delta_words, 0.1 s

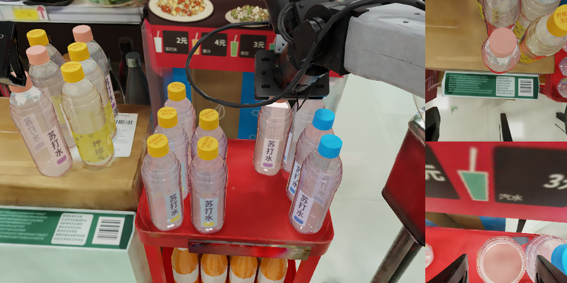R 115 341 486, 1 73 69, 100 -1 0, 52. L -282 245 362, 0 88 47, 100 -1 2, 98. Camera 551, 1 70 72, 100 -1 0

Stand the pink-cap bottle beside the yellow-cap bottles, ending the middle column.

R left 2 down 12 away 5 tipaway 1 ccw 1 open 1 L right 0 open 1
